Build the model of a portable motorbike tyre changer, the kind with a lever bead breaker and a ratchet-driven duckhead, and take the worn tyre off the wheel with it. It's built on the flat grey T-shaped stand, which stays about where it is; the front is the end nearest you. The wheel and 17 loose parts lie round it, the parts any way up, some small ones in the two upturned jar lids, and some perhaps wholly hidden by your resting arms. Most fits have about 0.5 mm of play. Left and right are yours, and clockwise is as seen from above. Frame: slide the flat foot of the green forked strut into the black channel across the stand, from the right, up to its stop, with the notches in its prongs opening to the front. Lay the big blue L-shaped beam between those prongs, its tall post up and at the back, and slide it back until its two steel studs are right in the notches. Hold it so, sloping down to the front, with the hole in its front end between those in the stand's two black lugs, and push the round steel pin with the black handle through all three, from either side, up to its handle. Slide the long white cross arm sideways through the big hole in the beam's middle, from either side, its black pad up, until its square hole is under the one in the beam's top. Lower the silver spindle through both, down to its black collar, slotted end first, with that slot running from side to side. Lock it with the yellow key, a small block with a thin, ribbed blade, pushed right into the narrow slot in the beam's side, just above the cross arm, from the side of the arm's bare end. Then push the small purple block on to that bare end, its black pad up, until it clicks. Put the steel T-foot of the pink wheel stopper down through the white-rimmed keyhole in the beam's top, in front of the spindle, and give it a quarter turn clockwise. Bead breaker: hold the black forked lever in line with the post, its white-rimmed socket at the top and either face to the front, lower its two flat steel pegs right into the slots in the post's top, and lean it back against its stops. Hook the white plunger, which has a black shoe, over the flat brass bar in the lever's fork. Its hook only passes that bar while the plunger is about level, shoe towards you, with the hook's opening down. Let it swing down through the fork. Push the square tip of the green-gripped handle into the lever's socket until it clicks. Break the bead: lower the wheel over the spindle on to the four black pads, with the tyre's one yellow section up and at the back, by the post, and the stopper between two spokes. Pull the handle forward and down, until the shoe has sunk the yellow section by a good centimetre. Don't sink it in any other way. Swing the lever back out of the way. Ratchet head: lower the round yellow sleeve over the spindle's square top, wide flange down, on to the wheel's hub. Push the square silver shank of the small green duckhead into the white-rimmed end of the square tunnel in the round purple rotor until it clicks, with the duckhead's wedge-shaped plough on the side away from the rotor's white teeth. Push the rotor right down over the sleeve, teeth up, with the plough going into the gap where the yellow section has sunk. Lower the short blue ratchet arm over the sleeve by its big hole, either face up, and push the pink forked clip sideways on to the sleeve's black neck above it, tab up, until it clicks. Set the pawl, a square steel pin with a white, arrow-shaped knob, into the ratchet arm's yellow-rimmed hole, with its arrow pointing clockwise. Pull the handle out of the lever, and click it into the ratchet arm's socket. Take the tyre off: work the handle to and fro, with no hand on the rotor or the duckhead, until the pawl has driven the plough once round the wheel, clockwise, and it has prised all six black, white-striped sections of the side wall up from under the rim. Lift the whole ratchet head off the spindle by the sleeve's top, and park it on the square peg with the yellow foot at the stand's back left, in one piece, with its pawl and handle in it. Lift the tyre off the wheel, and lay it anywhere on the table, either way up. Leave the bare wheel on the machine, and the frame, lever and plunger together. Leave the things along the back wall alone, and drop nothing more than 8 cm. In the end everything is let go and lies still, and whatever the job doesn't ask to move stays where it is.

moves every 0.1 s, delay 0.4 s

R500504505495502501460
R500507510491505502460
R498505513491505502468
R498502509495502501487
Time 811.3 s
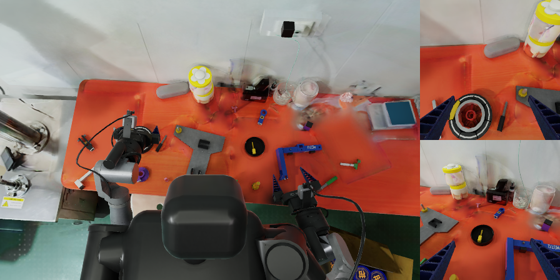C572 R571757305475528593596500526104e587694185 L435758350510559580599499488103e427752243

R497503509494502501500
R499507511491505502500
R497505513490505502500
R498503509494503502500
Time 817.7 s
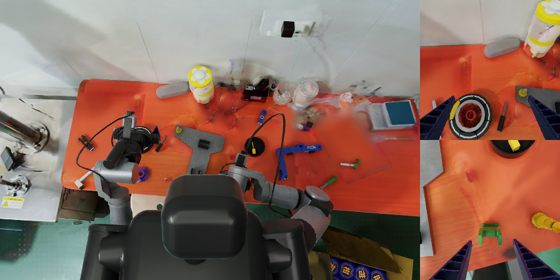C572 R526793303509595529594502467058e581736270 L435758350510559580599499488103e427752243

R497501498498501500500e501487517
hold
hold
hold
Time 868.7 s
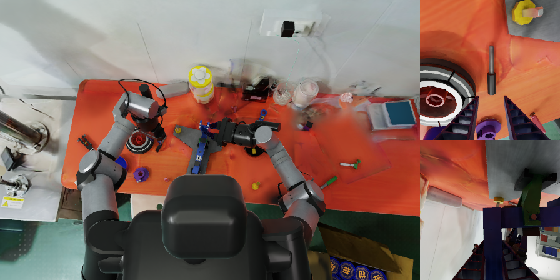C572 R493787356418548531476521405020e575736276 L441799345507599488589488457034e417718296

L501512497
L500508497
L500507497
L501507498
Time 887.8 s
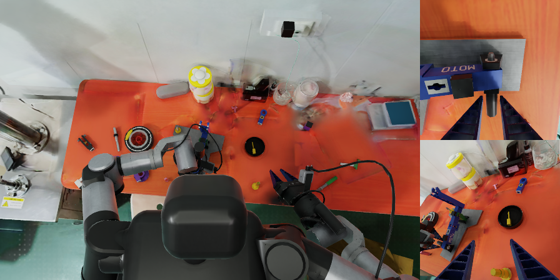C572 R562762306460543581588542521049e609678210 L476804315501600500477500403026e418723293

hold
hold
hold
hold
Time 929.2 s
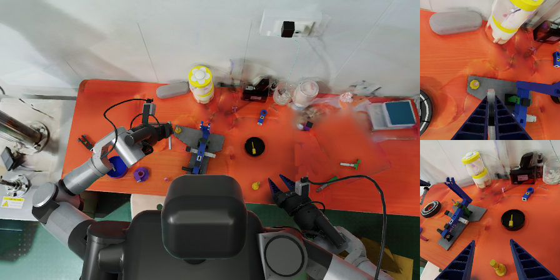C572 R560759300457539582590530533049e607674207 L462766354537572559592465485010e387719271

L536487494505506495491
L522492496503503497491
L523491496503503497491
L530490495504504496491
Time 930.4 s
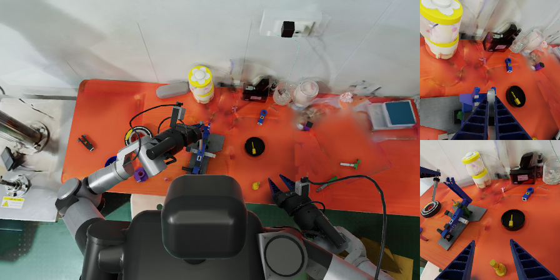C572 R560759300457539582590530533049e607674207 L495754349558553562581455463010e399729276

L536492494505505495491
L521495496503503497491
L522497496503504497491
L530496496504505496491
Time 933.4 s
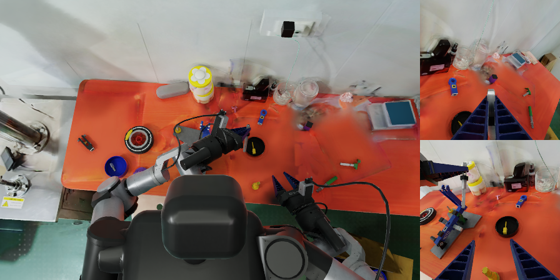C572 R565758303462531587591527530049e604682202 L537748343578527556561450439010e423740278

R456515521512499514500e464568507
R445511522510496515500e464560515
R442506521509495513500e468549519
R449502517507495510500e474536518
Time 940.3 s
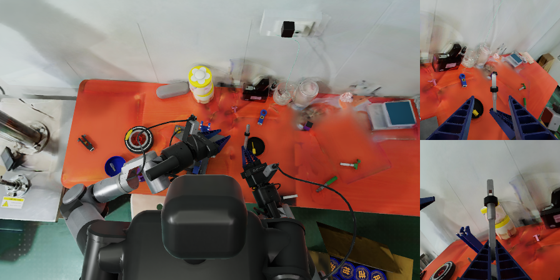C572 R533762331463485592579547539008e575737208 L514735334578526556561450438049e400733271

L488497511500495497500e496501493
L475495522501490494500e491503484
L461494530502486492500e487503476
L446494535503483491500e483503469
L433495535505481492500e481501462
L423496530506480493500e480498456
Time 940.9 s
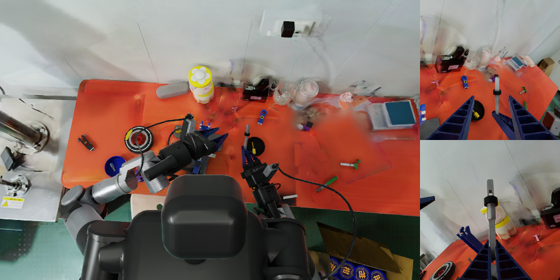C572 R533762331463485592579547539008e575737208 L511734337576524560562448441049e399734268

L418498521507482495500e480493452
L417501510508485498500e479488449
L420504498508488502500e481482448
L429508487506493506500e483477448
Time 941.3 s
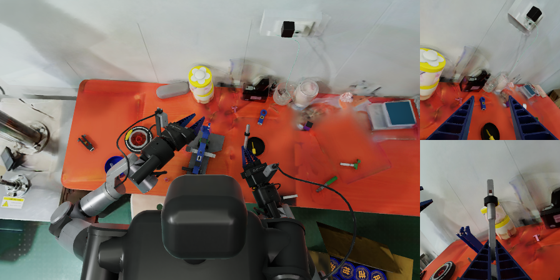C572 R533762331463485592579547539008e575737208 L487730350561510578568443454049e392734255

L440514477503497510500e485472451
L449520469501501513500e487467454
L460527463497505514500e489463459
L467533459492507515500e491461465
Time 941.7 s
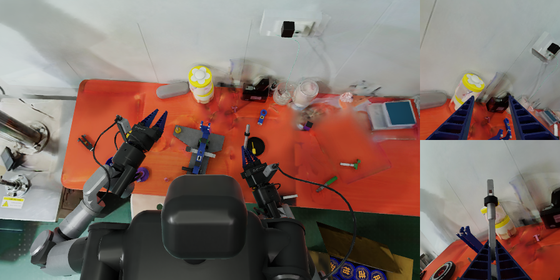C572 R533762331463485592579547539008e575737208 L455729352546499589575447461049e384728235

L473538456489509516500e494462470
L476540455486509516500e496464476
L477539456485508515500e497466481
L480535458486507513500e498470486
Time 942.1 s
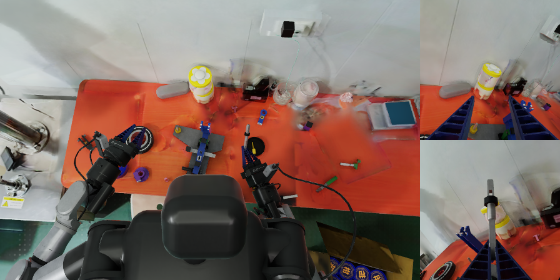C572 R533762331463485592579547539008e575737208 L436738338549508587581460458049e379715217

L482530464487506510500e499476490
L485522472489504508500e499482494
L490512484494502505500e500490497
L497504494e500496499
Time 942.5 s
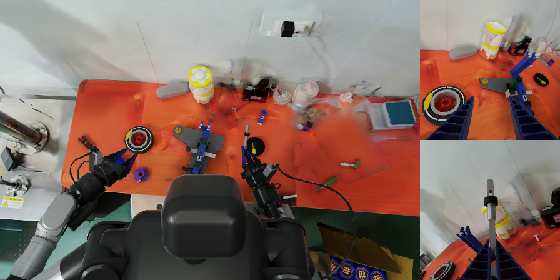C572 R533762331463485592579547539008e575737208 L427753320555535576583469454049e378701207

hold
hold
hold
hold
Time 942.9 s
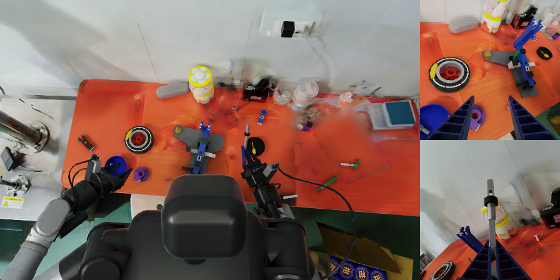C572 R533762331463485592579547539008e575737208 L423761310555549568584471453049e377694205

R499500501499499501493e502500501
R497499503499499503493e503500503
R494496505498498505493e504501506
R490496507496496508493e505502509
R487494510495495510493e506503512
R483492512494495512493e507504515
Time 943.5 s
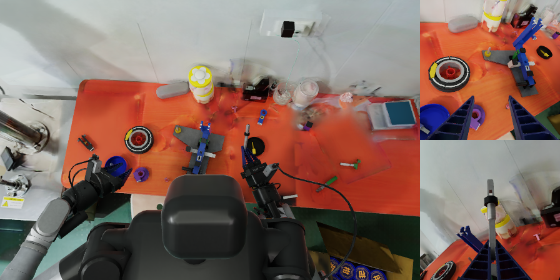C572 R533762331463485592578548539008e576737209 L423761310555550567584471453049e377694205

R480491513493494514493e509504518
R477490513492492516493e510504521
R475490513490491517493e510503523
R472489513489491518493e511502525
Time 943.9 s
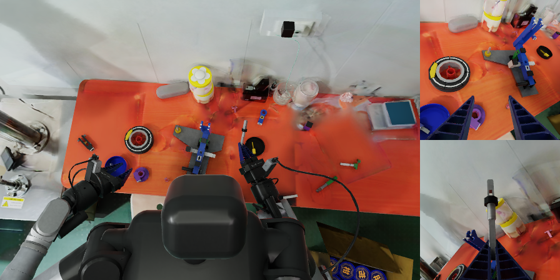C572 R529760335460486591570560540008e578738213 L423761310555550567584471453049e377694205

R470488512487490518493e511502527
R467488510485489518493e511500529
R467488508484490518493e511499530
R465490505482489518493e511497532
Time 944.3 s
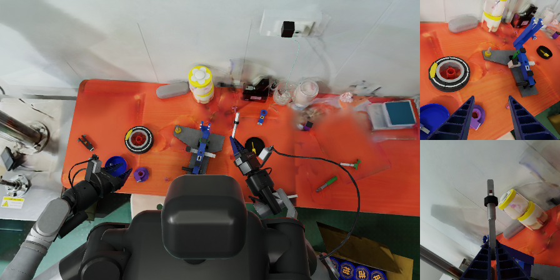C572 R519757340454488588549579536008e582740221 L423761310555550567584471453049e377694205

R465491503481488516493e511495533
R466492501480489515493e510494533
R467493498478490514493e509493532
R468495494477490512493e509490532
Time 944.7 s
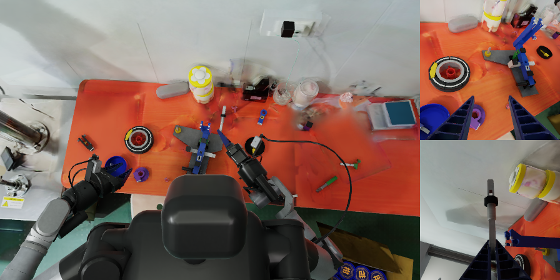C572 R506752344444495583520596520008e586739233 L423761310555550567584471453049e377694205

R471496493476491511493e510487533
R474499491476492509493e509485533
R477501489476494506493e508484531
R481504488475495505493e507483529
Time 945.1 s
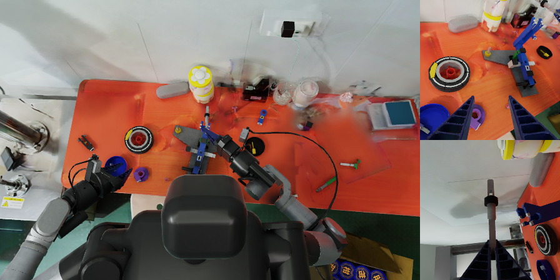C572 R493750344432506573497599489008e590737247 L423761310555550567584471453049e377694205

R485504487476496504493e506481528
R490506488476498501493e506480526
R493507487477500500493e505480524
R496507488478502499493e504480522
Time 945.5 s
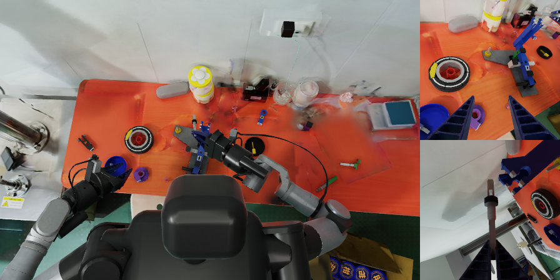C572 R483751340424522561488587452008e593731260 L423761310555550567584471453049e377694205

R500509488479502498493e504480519
R503508489481503498493e504480517
R506509491482505497493e503480515
R507508491484505496493e502482514
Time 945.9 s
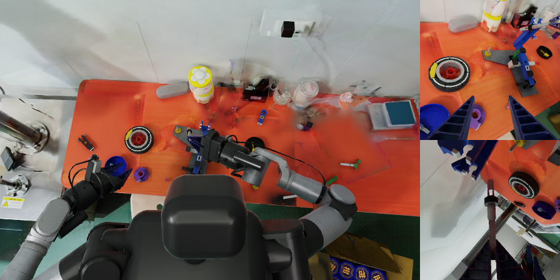C572 R479754335422540548486564425008e595723270 L423761310555550567584471453049e377694205

R508507492486505496493e502483512
R508507493487506496493e502485510
R509506495489506496493e501487508
R508504496491505497493e501488506
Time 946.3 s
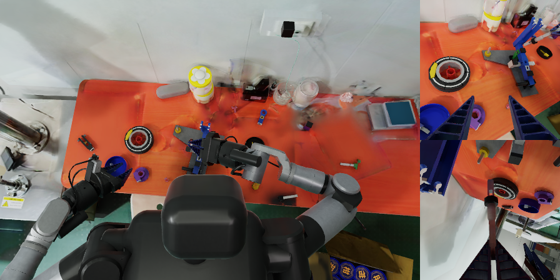C572 R480757331426554540484543411008e597716276 L423761310555550567584471453049e377694205

R507503497493504498493e502490504
R505502498496503498493e501493503
R504502499498502499493e501496502
R502501499e501498500
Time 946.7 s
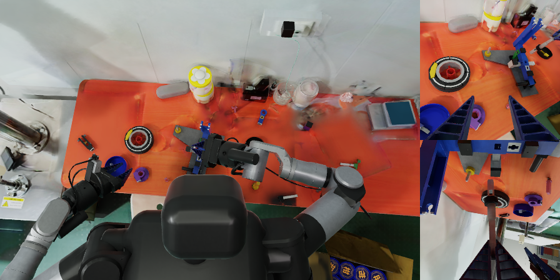C572 R484760328433566534477525406008e597709281 L423761310555550567584471453049e377694205

hold
hold
hold
hold
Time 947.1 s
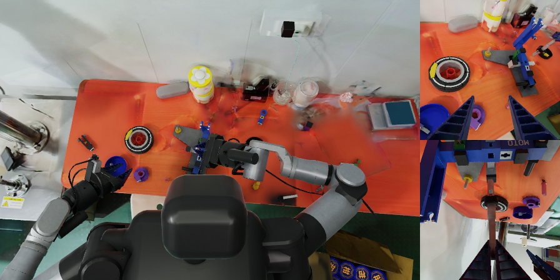C572 R486761327435569533475521406008e597707282 L423761310555550567584471453049e377694205

R501505501
R501509501
R501511501
R501510500
R501509500
R500508500499500499493
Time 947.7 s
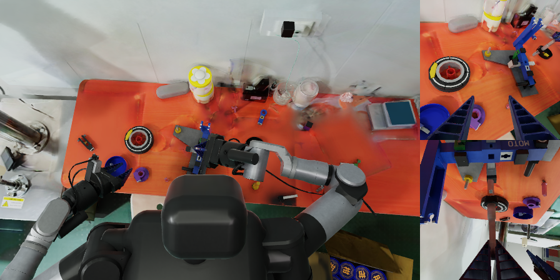C572 R486762327435569533474521406008e598707282 L423761310555550567584471453049e377694205

R500507500
R500506501
R500506501
R500506500
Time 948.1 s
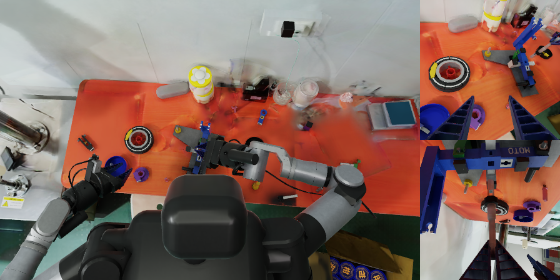C572 R486765328436569533474521406008e597708281 L423761310555550567584471453049e377694205

R501507500
R500506500
R500506500
R500506500
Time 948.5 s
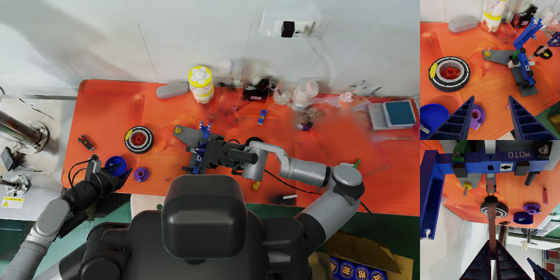C572 R487767328436570533475521406008e597709281 L423761310555550567584471453049e377694205

R501507501
R500506501
R500506500
R500505500
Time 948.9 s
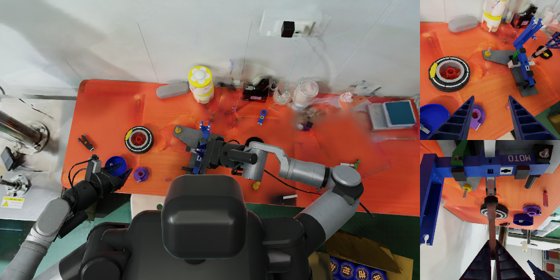C572 R487769328436570533475521406008e596710281 L423761310555550567584471453049e377694205

R500504500
R500502499
hold
hold
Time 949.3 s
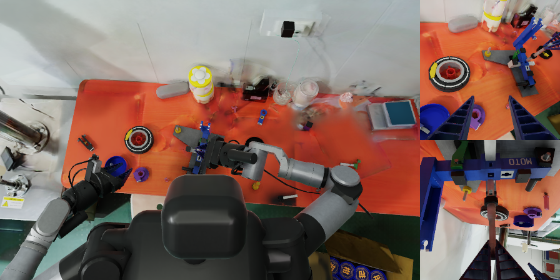C572 R487771329436570533475521406008e596711281 L423761310555550567584471453049e377694205

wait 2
R500502500
R500504501
R500504501
R500503500
hold
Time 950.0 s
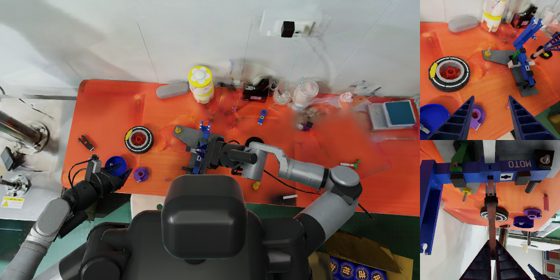C572 R487772329436570533474521406008e596711281 L423761310555550567584471453049e377694205

hold
hold
hold
hold
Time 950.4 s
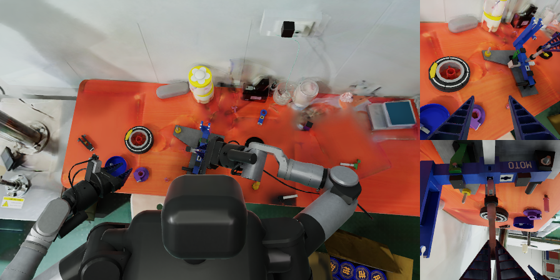C572 R487773329436570532475521406008e596712281 L423761310555550567584471453049e377694205

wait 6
R500501501
R500502501
R500502500
R500502500
R500502501
R500503501
R500504501
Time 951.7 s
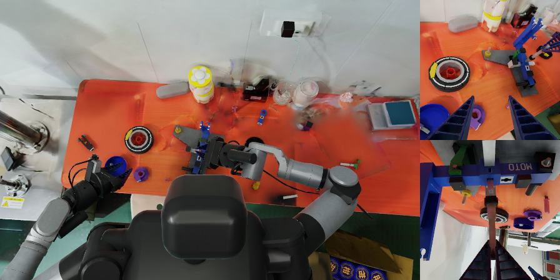C572 R487773329436570532474521406008e596712281 L423761310555550567584471453049e377694205

R500505501
R501505501
R500504501
R500505501
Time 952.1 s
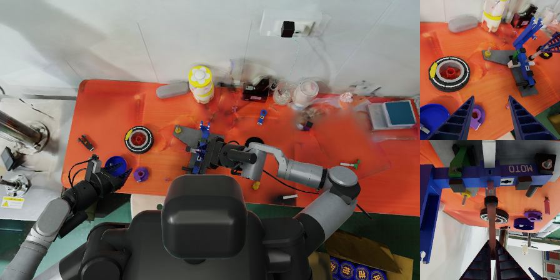C572 R487774329436570532474521406008e595713281 L423761310555550567584471453049e377694205

R500505501
R501505501
R500504501
R500505501
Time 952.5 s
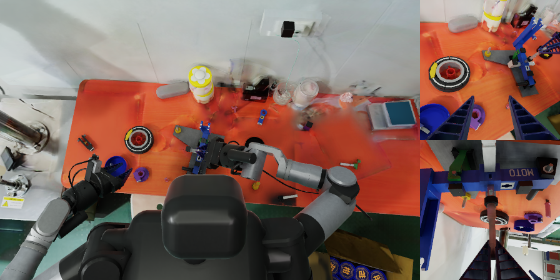C572 R487776329436570532474521406008e595713281 L423761310555550567584471453049e377694205

R500505501
R501505501
R501504501
R500505501
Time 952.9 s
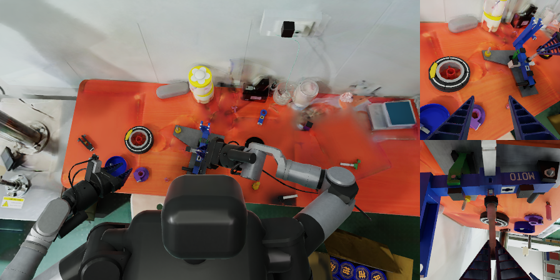C572 R487778330436570532474521406008e595714281 L423761310555550567584471453049e377694205

R500505501
R500504501
R500503500
R500503500
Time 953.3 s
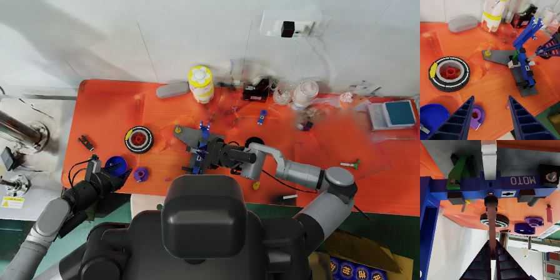C572 R487780330436570532475521406008e594715280 L423761310555550567584471453049e377694205

R501503501
R501503501
R500500500
hold
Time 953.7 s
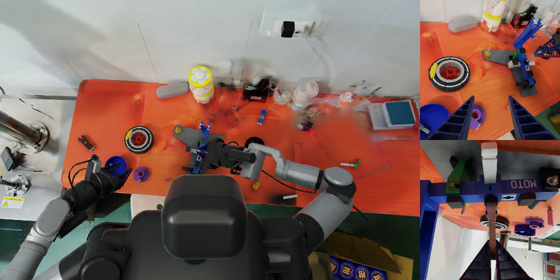C572 R487782331436570533474521406008e594715280 L423761310555550567584471453049e377694205

hold
hold
hold
R500500500500500500514
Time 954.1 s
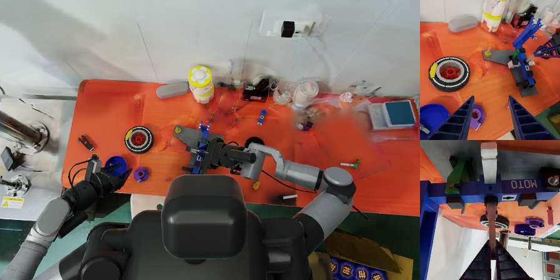C572 R487782331436569533475521406008e594716280 L423761310555550567584471453049e377694205

R500500500500500500513
R500500500500500501510
hold
hold
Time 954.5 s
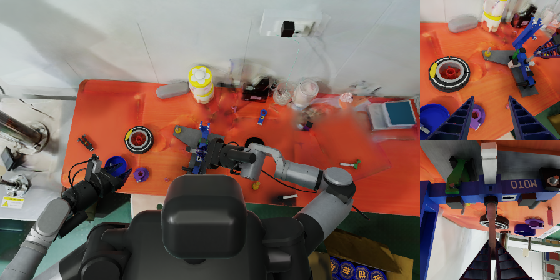C572 R487782331436570532475521406009e594716280 L423761310555550567584471453049e377694205

hold
hold
hold
hold
